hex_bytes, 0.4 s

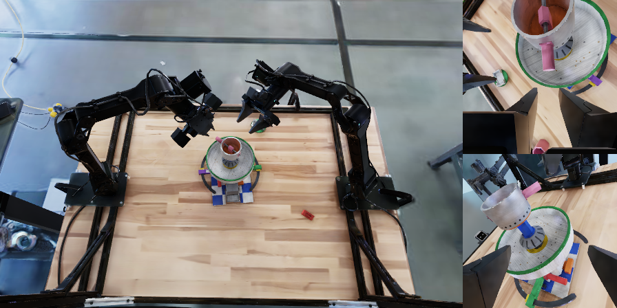R 56 826 495, -67 39 -63, -47 42 77, 79. L -67 787 451, 49 87 -5, -66 33 -68, 22. Camera 1024, 1 91 42, 100 -1 0

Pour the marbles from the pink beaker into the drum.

80080080080080080000055381289277A54AA16BD5
